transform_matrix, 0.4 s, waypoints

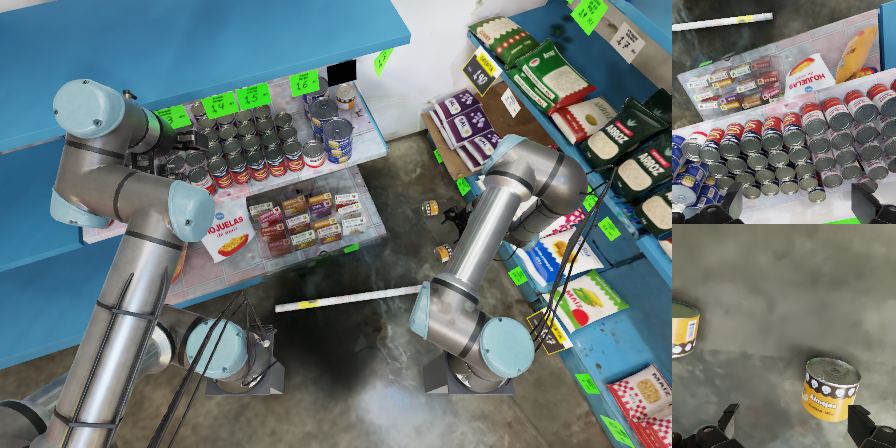R 552 -398 127, -4 32 -95, -88 -46 -12, 88. L 367 375 932, 47 1 -88, -3 100 0, 88. Camera -148 40 1589, 45 1 -89, 0 -100 -2
right matrix: 0.473 -0.880 -0.039 0.552 -0.829 -0.459 0.320 -0.398 -0.300 -0.119 -0.947 0.127; gripper: 0.088
left matrix: -0.880 -0.026 0.475 0.367 -0.023 1.000 0.013 0.375 -0.475 0.000 -0.880 0.932; gripper: 0.088

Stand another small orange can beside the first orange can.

right matrix: 0.326 -0.940 -0.106 0.508 -0.894 -0.342 0.289 -0.406 -0.308 0.001 -0.952 0.088; gripper: 0.087
